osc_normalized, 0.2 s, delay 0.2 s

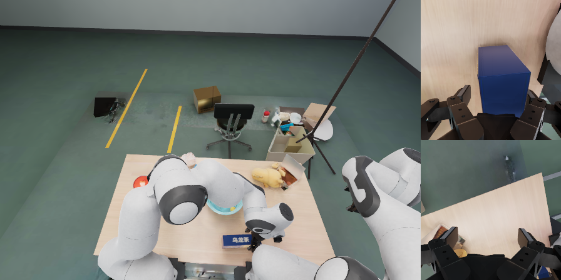R 270 -566 310, 0 0 -100, -95 32 0, 85. L 148 -178 51, -13 28 -95, -99 -4 12, 70. Camera -44 24 1064, 63 1 -78, 4 -100 2

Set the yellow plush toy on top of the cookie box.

[0.000, 0.000, 0.000, 0.000, 0.000, 0.000, -1.00, 0.007, 0.001, -0.001, 0.000, 0.000, 0.000, -0.65]
